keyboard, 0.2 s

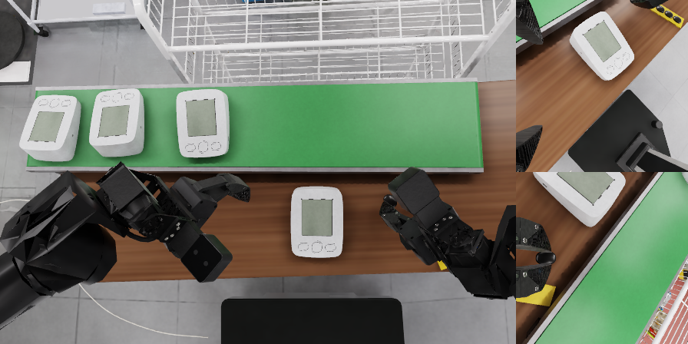R 146 809 95, -25 87 42, 80 -6 60, 15. L -133 754 55, 35 93 -7, -65 19 -73, 97. Camera 905, -12 98 19, 99 12 0

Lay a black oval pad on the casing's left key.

R> a36 r9 s21 i2 q12 l2 x3 L> a32 r6 s5 q11 l3
